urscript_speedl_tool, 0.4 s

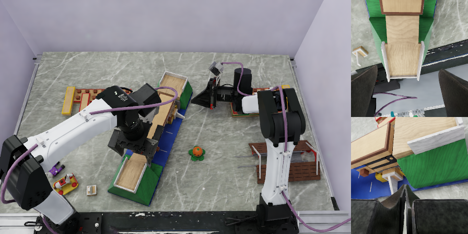R 97 903 634, -95 19 24, 30 47 83, 0. L -94 806 361, 11 99 6, 95 -9 -30, 86. Camera 974, 3 85 52, 100 -3 0

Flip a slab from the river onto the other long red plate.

speedl(in_tool([0.000, 0.000, 0.000, 0.00, 0.00, 0.00]), a=5) # right
rq_move(255) # right
speedl(in_tool([-0.001, 0.002, 0.012, 0.02, -0.02, 0.03]), a=5) # left
rq_move(0) # left
